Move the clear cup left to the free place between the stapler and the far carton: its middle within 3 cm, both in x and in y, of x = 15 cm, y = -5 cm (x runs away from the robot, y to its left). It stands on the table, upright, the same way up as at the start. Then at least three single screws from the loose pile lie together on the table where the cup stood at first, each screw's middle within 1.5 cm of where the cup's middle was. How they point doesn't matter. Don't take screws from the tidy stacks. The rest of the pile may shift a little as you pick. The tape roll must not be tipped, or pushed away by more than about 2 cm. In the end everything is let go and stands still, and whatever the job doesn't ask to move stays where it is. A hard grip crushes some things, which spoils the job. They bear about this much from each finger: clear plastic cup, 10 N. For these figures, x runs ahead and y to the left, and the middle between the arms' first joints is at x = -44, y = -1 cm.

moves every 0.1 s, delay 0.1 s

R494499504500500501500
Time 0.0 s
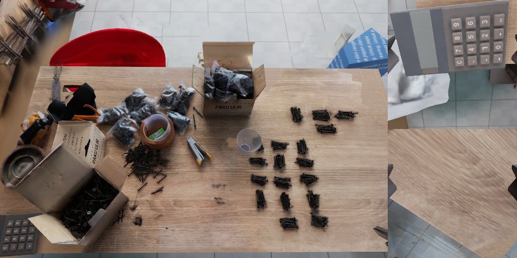C566 R615662265501595531577480560082e659619226 L378663263499600499600501498083e340615238

R487498510501501502500
R473496520503502504500
R462495528504501505500e481498528
R452494534504501507500e475496532
R448491540505502508500
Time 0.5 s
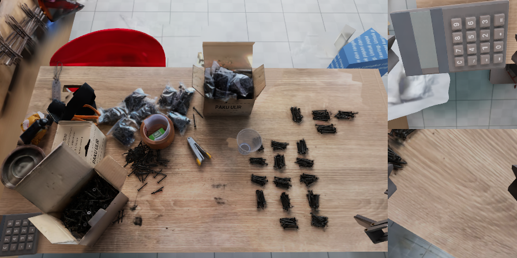C566 R603662273497594533580483557082e651621235 L378663263499600499600501498083e340615238

R445491540506503508500
R444492539505503507500
R445492538505502507500
R445492538505502508500
R445493538505503508500
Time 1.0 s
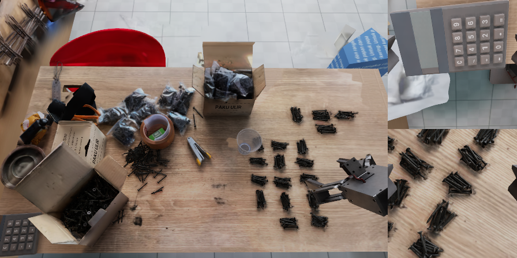C566 R576659293487590541586489550082e633622248 L378663263499600499600501498083e340615238

R445493538505503508500
R447493536506503509500e460512505
R450493535507504511500e463517498
R455506530503503507500
R460514529
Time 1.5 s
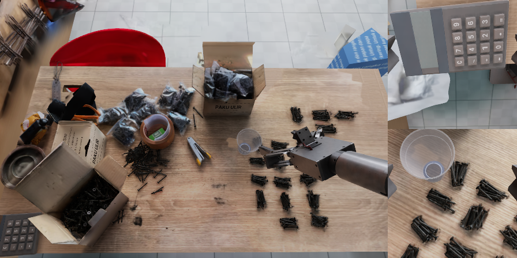C566 R550657311477583551590499543082e615627251 L378663263499600499600501498083e340615238

R474516520
R486515511e484513491
R496509506e490511492
R497504501
R499498502
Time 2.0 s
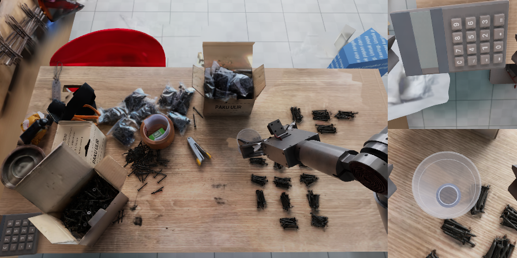C566 R541664318477583551590499543082e606630250 L378663263499600499600501498083e340615238

R500498502
R500498503
R500498503
R500499502
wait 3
R498508499
R496517499
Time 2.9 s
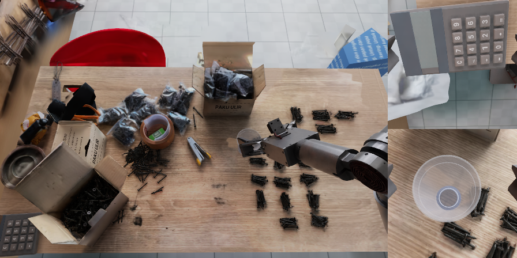C566 R540664319476582551590500543082e606631250 L378663263499600499600501498083e340615238

R496524500
R497527502e497517485
R498524503e495516486
R497520502
R498511501500500501495
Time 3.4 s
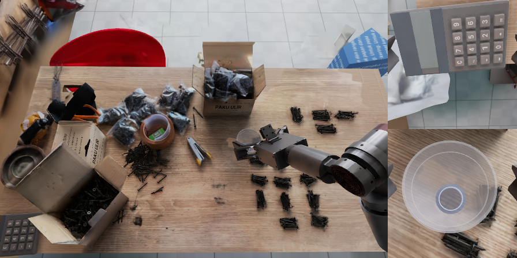C566 R539675320476582552590500543082e605636245 L378663263499600499600501498083e340615238

R500503500500500500495
R501501500500500500495
R500500500500500500495
R500500500500500500495
R500500500500500500495
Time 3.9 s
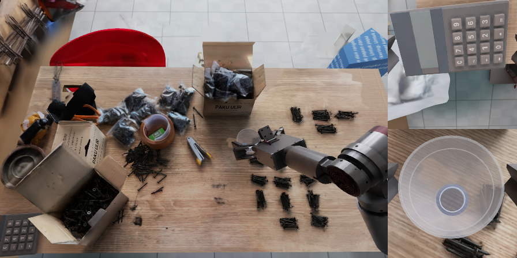C566 R538676320475582551591501542076e605637244 L378663263499600499600501498083e340615238

R500500500500500500495
R500500500500500500495
R500500500500500500495
hold
hold
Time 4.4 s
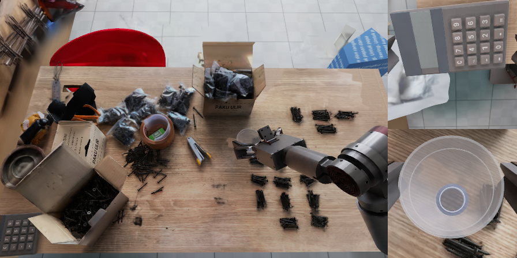C566 R538676320475582551591501542069e605637244 L378663263499600499600501498083e340615238

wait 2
R500491500
R500482500
R499479500
R499479500
R500488501e492498501
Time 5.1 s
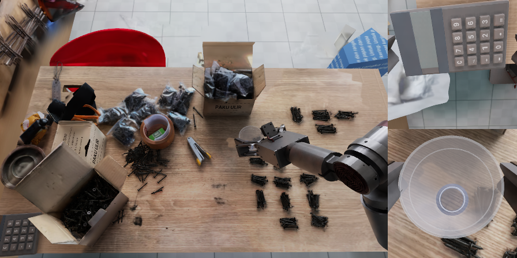C566 R539671320476583551591500542069e604635246 L378663263499600499600501498083e340615238

R500496501e494502498
hold
hold
hold
R490498504
R479496508
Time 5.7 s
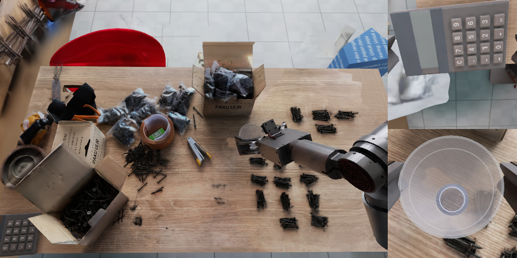C566 R538668321476582551591500542069e601634247 L378663263499600499600501498083e340615238

R464495513500497500500
R454496517500494500500
R449497518501492500500e460484504
R448498518501491500500e458482502
R454506514499494501500
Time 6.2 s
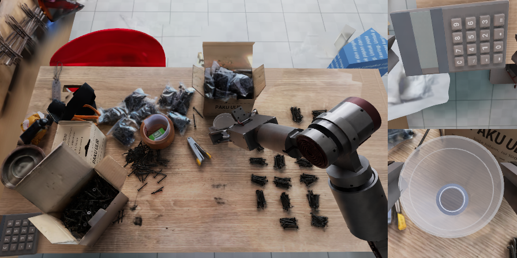C566 R518668329472582549586499551069e587628250 L378663263499600499600501498083e340615238

R461510512500495501500
R478515507500497500500
R491517502
R497515500e493509490
R499513499e493509490
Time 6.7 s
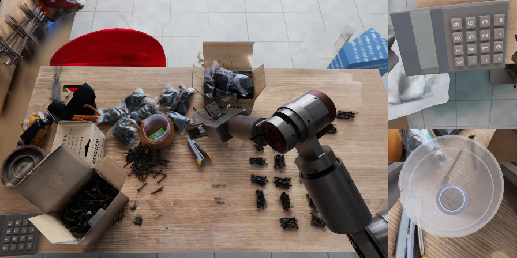C566 R506674334469582547583500555069e577623250 L378663263499600499600501498083e340615238

R499507499500500501514
R500503500500500501514
R501501500500500500510
hold
hold
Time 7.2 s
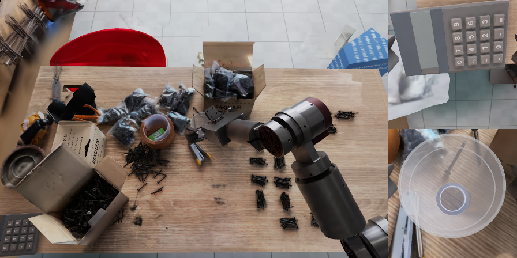C566 R505677333468582547583500556081e575625248 L378663263499600499600501498083e340615238

hold
R500489500
R500479500
R496471493500499500500
R492470484500497501500
R489481479501487502500e500507495
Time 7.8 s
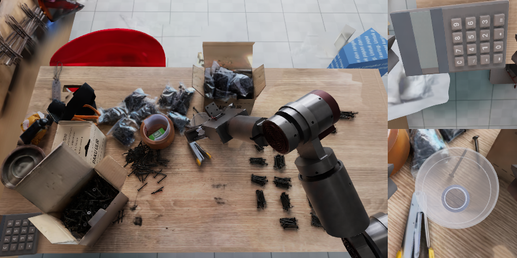C566 R505669331468583546582500557081e575623249 L378663263499600499600501498083e340615238

R488495476501478502500e506514493
R486502466500477503500
R484502461500477503500
R483502459500476503500
R482501460501476503500
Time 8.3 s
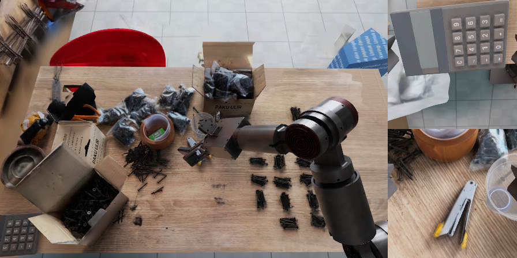C566 R496665314448580531552501585081e578628246 L378663263499600499600501498083e340615238

R482500460501476503500
R482500459500475503500
R486499467500476503500
R489500474500476503500e493490504
R487502476500483503500e490495499
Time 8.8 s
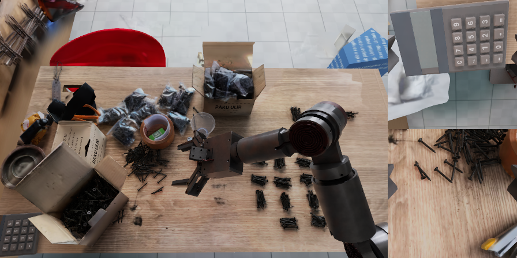C566 R488665294435576505507500600081e579629245 L378663263499600499600501498083e340615238

R484505474499490502500
R486513481500494500500
R488517489
R493511495
R499504498
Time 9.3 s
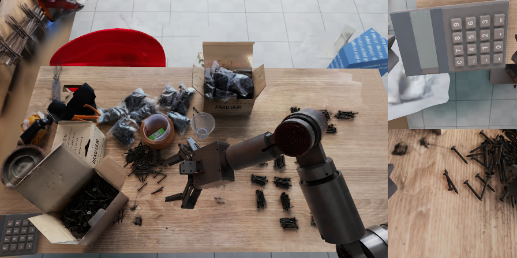C566 R481669286433574495493501600081e575629244 L378663263499600499600501498083e340615238

hold
hold
R498507499500499502460
R495514498500498505460
R494520497499498507460
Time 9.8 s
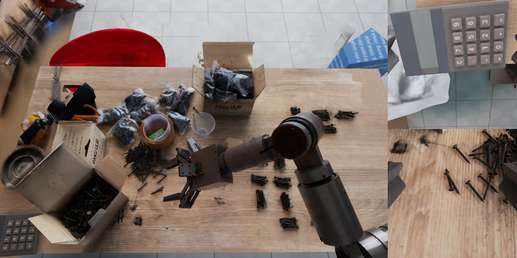C566 R480672285432573495491499600062e575630243 L378663263499600499600501498083e340615238

R494523497498498507462
R495522498498499504476
R495518499499500502489
R494514499
R495513499
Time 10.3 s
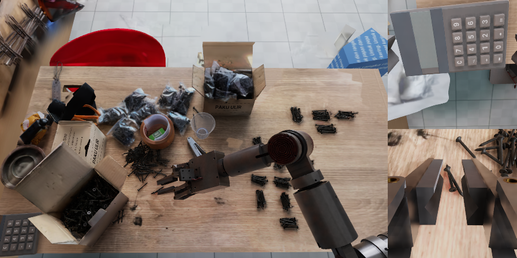C566 R478682285427567492489500599015e577634240 L378663263499600499600501498083e340615238

R497507499
R499502499
hold
hold
R499501500
R499502500
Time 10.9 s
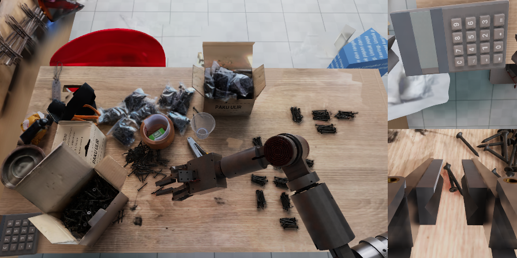C566 R476684285426567492489500599015e576635239 L378663263499600499600501498083e340615238

R499502500
R499502500
R499502499
R498502499
R498502500
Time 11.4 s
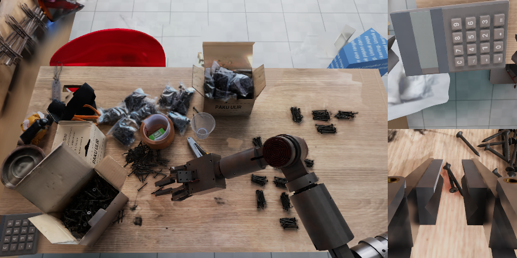C566 R476685284426567492489500599015e576635239 L378663263499600499600501498083e340615238

hold
R499501500
R499502500
R499503500
R499503500
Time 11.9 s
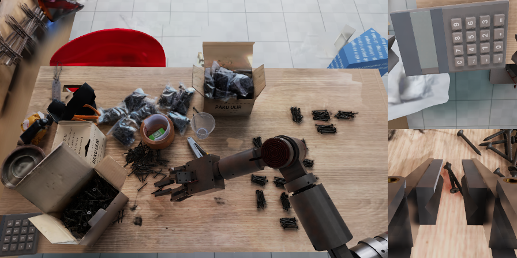C566 R475686284426567492489500599015e575635239 L378663263499600499600501498083e340615238

R499502500
R499502500
R499502500
R499502500
R499502500
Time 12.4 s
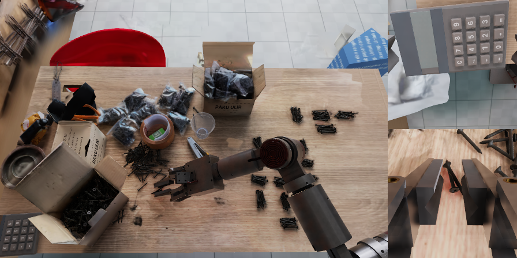C566 R475687284426567492489500599015e575635239 L378663263499600499600501498083e340615238

R499502500
R499502500
R499502500
R499502500
hold
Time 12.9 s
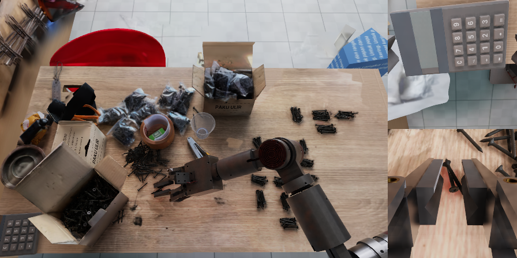C566 R475688284426567492489500599015e575634239 L378663263499600499600501498083e340615238

R500502500
R500503500
R500503499
hold
R500502500
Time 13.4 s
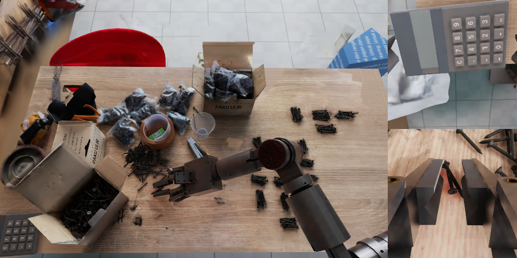C566 R474688284426566492489500599015e575634239 L378663263499600499600501498083e340615238

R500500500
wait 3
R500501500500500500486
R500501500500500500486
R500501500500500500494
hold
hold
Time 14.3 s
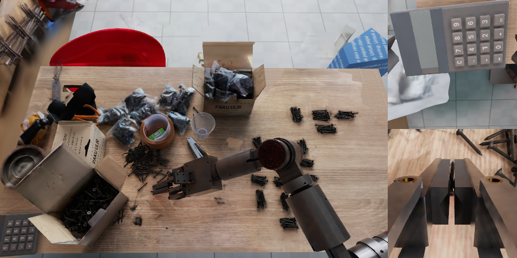C566 R474688284425566492489500599003e575634238 L378663263499600499600501498083e340615238

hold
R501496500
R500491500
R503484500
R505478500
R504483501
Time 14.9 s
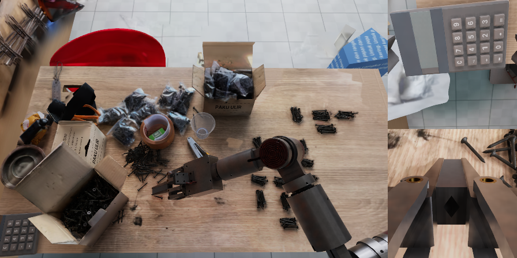C566 R474684283426566491489501599000e575634239 L378663263499600499600501498083e340615238

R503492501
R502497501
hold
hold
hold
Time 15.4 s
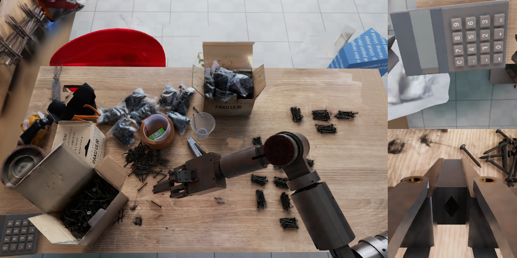C566 R476681283426567491489500599000e576635239 L378663263499600499600501498083e340615238

hold
R502497500500505498514
R503495500500510497510
R504492500500514495526
R506493499499518493518
R505492499500519494528
R505494498500518494519
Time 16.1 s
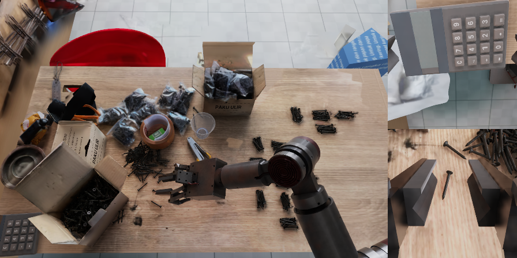C566 R478677285432573509516503599029e575639234 L378663263499600499600501498083e340615238

R504496499500518493528
R502496499500518493520
R498503498500510496512e497500500
R495510498e505502503
R498508501
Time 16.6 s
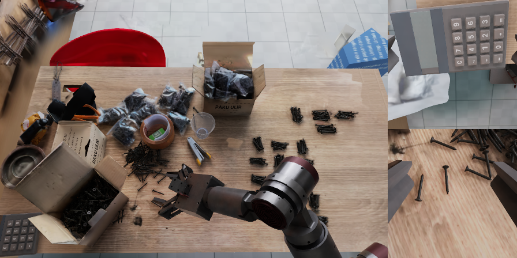C566 R479676284444579525542501591061e571641229 L378663263499600499600501498083e340615238

R500503500
hold
hold
R498506499501499500460
R496511498501498500460
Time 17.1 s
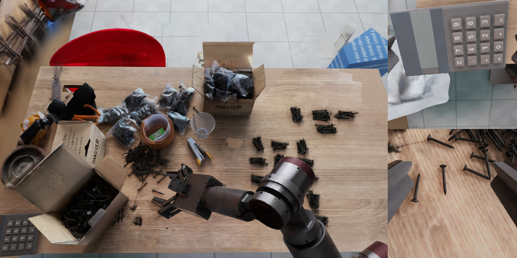C566 R478678285444579526542500591055e572641229 L378663263499600499600501498083e340615238

R496514497500498500465
R496514498500499500484
R494516498500500500495e506503502
R493519498e506502502
R496516501
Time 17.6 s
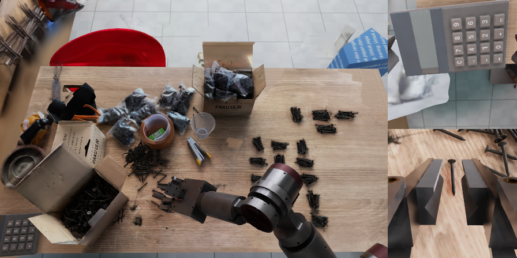C566 R476685283444579525540500592015e573643228 L378663263499600499600501498083e340615238

R498513500
R499507499500499500486
R500500500500500500500
R500500500500500500510
R500500499500499500514
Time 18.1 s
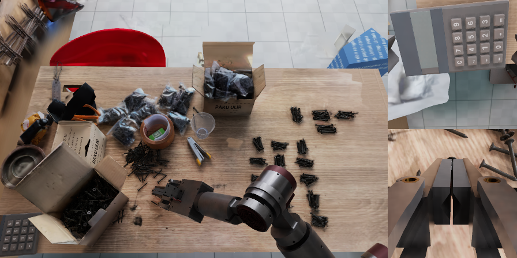C566 R474688284443578525540500592003e574643228 L378663263499600499600501498083e340615238

R500500499500500500511
hold
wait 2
R500501500
R500502500
R500501500500500500487
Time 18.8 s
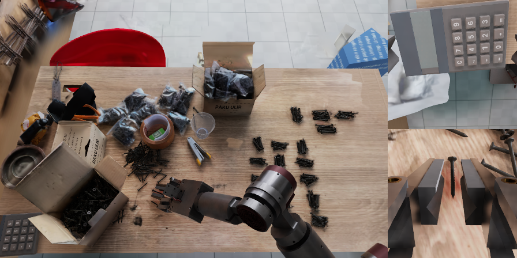C566 R474688284443578525540500592014e574643228 L378663263499600499600501498083e340615238

R500500500500500500487
R500500500500500500494
hold
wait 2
R501491500
R503482500499501500500
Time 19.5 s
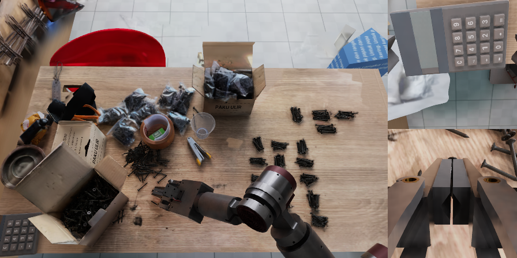C566 R474688283443578524539500592001e574643228 L378663263499600499600501498083e340615238

R504480500
R504480501e503492513
R503488501e504495511
R502496502
hold
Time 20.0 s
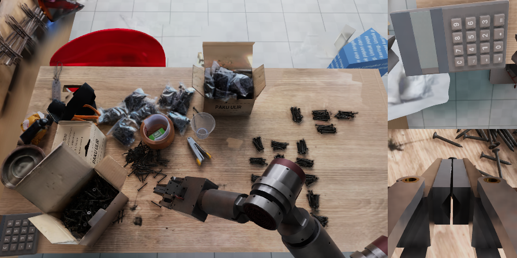C566 R476681284444579525541501591001e575641232 L378663263499600499600501498083e340615238

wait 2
R507495504
R516491509
R531489518
R543488524
R551492529500507499500
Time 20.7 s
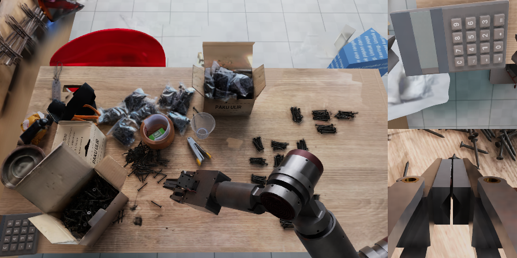C566 R485677288444579524540500592002e580641235 L378663263499600499600501498083e340615238

R553497529500513499500
R556499530500512500500
R559500531500511500500
R560500532500511500500
R560499531500510499500
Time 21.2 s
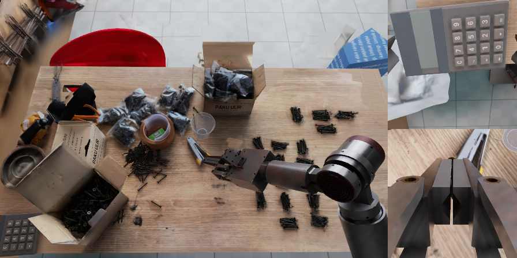C566 R513675304449579534556500583002e595643237 L378663263499600499600501498083e340615238

R557500530500512499500
R552499528500513500500
R538511520500507500500
R525522514
R511526506
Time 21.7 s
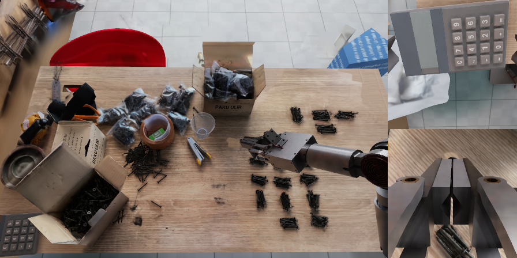C566 R538677317456579543569500572002e607643237 L378663263499600499600501498083e340615238

R502522501
R498518499
R498516499
R499508499500500500514
R500503499500500500511
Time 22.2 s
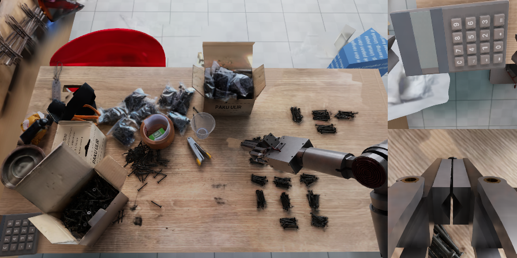C566 R539686318456579543570500572002e609646233 L378663263499600499600501498083e340615238

R499500500500500500507
hold
hold
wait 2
R499491499
R498481499
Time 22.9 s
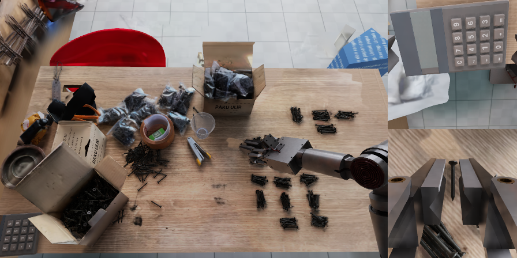C566 R539687318456579542570500572011e609646233 L378663263499600499600501498083e340615238

R486471492500500500511
R475465484500500500511
R460474474501496500518
R451487466501493500512
R447494462500493500514
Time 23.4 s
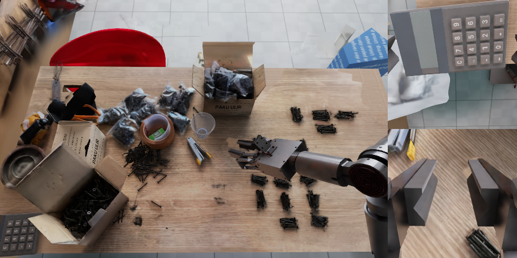C566 R527674309455579541568500574028e601643236 L378663263499600499600501498083e340615238

R447496462500493500509
R447496463500493500512
R446496462500493500508
R447496463500493500512
R447496462500493501509
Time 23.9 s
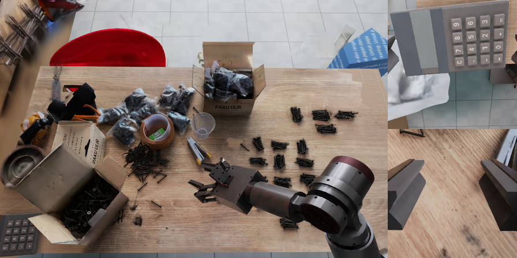C566 R500672290451580535559500581045e586644233 L378663263499600499600501498083e340615238

R452501467500494501511
R455507470500495500507
R470511482500497500500e489498497
R483513492e499501500
R494509499
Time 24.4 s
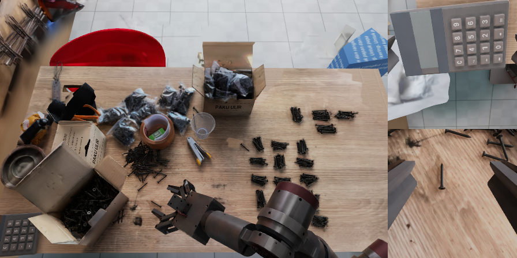C566 R479675276448579531552501586057e574642230 L378663263499600499600501498083e340615238

R499503499
hold
hold
hold
R497506500500499500460
R494511499501498500460
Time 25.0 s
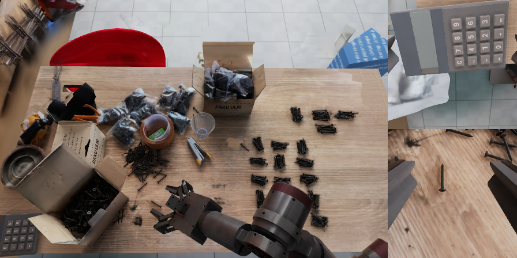C566 R478677276447579531552501586051e575643229 L378663263499600499600501498083e340615238

R494514498501498500469
R494515498500498500488
R493517499
R493518499
R495515498e505501502
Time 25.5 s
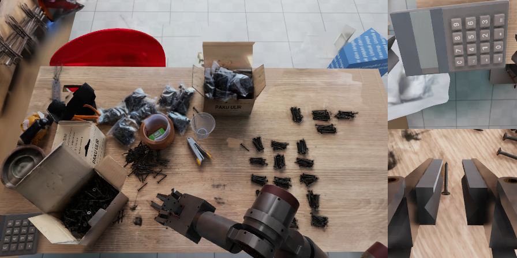C566 R475685276447579530549500587015e575644228 L378663263499600499600501498083e340615238

R497513499e506500504
R499506502501500500485
R500502501500500500485
R501501500500500500495
hold
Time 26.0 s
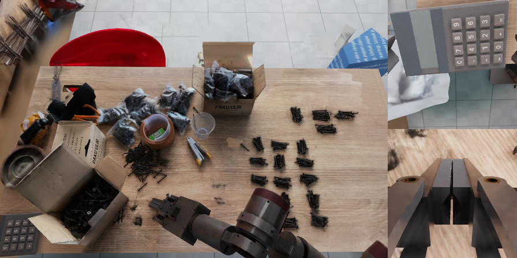C566 R473688275446578530549500587001e576645228 L378663263499600499600501498083e340615238

hold
hold
R502491500
R503482500
R504479501
R504479501
